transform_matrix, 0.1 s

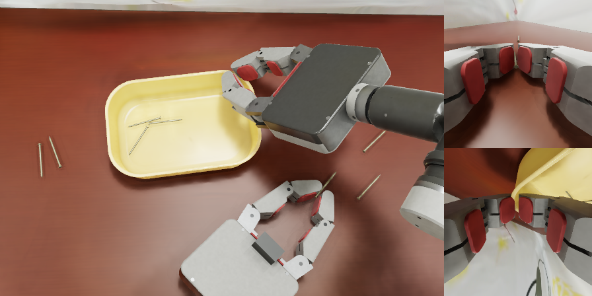R 634 52 58, 47 52 -71, -74 67 0, 9. L 439 -85 19, 64 -73 -23, -75 -66 0, 11. Camera 313 112 769, 27 -5 -96, -6 -100 3
right matrix: -0.479 -0.739 0.474 0.634 -0.528 0.673 0.518 0.052 -0.702 -0.002 -0.713 0.058; gripper: 0.009
left matrix: 0.149 -0.750 0.644 0.439 -0.172 -0.661 -0.730 -0.085 0.974 -0.002 -0.228 0.019; gripper: 0.011

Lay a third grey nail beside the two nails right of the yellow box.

right matrix: -0.478 -0.740 0.474 0.634 -0.528 0.673 0.517 0.052 -0.702 -0.003 -0.712 0.058
left matrix: 0.143 -0.753 0.642 0.439 -0.169 -0.657 -0.734 -0.085 0.975 -0.004 -0.221 0.023; gripper: 0.010
